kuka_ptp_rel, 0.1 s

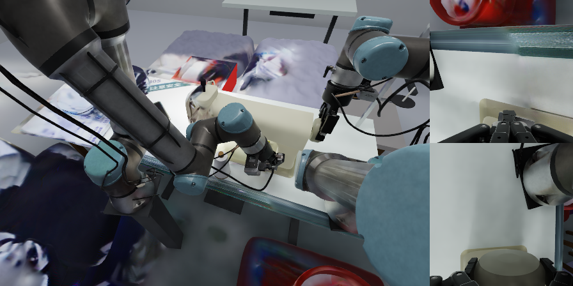R joints 78 -127 137 -87 -87 -87, 194 -262 162, -21 9 -97, -94 26 23, 79. L joints -8 -80 141 -178 -80 277, 116 -122 58, 12 -46 -88, 24 88 -42, 0. Camera -269 11 664, 62 10 -78, 10 -99 -5

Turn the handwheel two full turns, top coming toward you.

R: PTP_REL {A1 0.57, A2 -2.62, A3 1.25, A4 -1.55, A5 -0.31, A6 0.56}
R: GRIP(69.1)
L: GRIP(0.3)
